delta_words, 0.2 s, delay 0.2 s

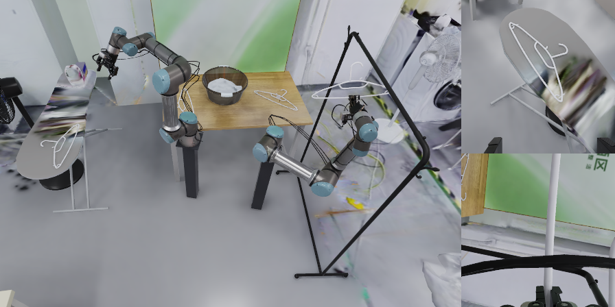R 711 938 1238, 5 10 99, -18 -98 11, 8. L -741 1146 1603, -46 85 -26, -81 -28 51, 87. Camera 1539, 5 76 65, 100 -7 0

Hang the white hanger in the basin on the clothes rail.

R right 67 down 12 near 18 tipaway 6 ccw 5 tipleft 10 close 8 L right 0
